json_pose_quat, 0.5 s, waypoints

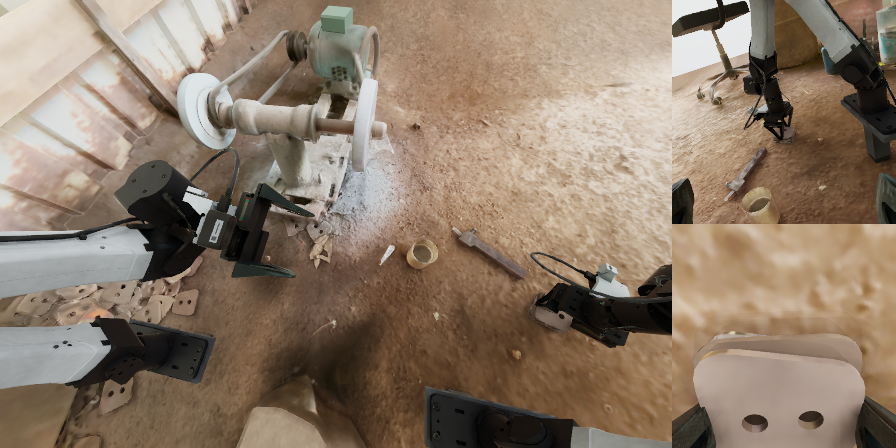R 224 -543 31, 4 -2 -100, -50 -86 0, 69. L 219 27 319, -14 -99 0, -96 14 -25, 90. Camera 135 -74 601, 39 15 -91, 17 -98 -9
{"right": {"position": [0.224, -0.543, 0.031], "rotation": [0.003, 0.965, -0.261, 0.019], "gripper": 0.069}, "left": {"position": [0.219, 0.027, 0.319], "rotation": [0.469, 0.393, -0.590, 0.527], "gripper": 0.090}}

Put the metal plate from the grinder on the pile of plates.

{"right": {"position": [0.226, -0.543, 0.031], "rotation": [0.002, 0.965, -0.260, 0.020], "gripper": 0.090}, "left": {"rotation": [0.468, 0.396, -0.589, 0.527]}}
